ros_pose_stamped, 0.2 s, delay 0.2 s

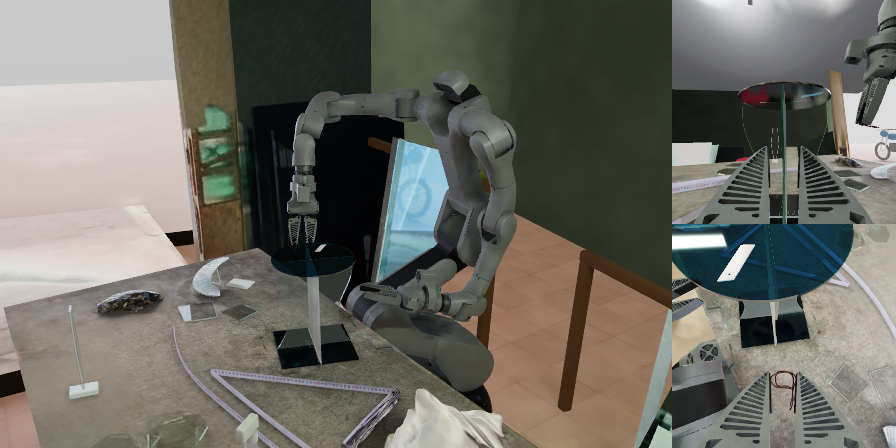R 511 3 232, 14 33 -93, 96 -28 4, 33. L 378 225 164, 96 -9 27, -9 -100 -1, 39. Camera 1006 1690 959, -32 -88 -34, -94 34 0
right_pose: {position: {x: 0.5111, y: 0.0026, z: 0.2322}, orientation: {x: -0.784, y: -0.593, z: -0.160, w: 0.093}}
right_gripper: {position: 0.0333}
left_pose: {position: {x: 0.3780, y: 0.2254, z: 0.1640}, orientation: {x: 0.603, y: -0.033, z: 0.797, w: 0.032}}
left_gripper: {position: 0.0393}

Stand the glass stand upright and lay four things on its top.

right_pose: {position: {x: 0.5015, y: 0.0382, z: 0.3216}, orientation: {x: -0.822, y: -0.531, z: -0.178, w: 0.101}}
right_gripper: {position: 0.0292}
left_pose: {position: {x: 0.3782, y: 0.2256, z: 0.1643}, orientation: {x: 0.602, y: -0.032, z: 0.797, w: 0.031}}
left_gripper: {position: 0.0398}
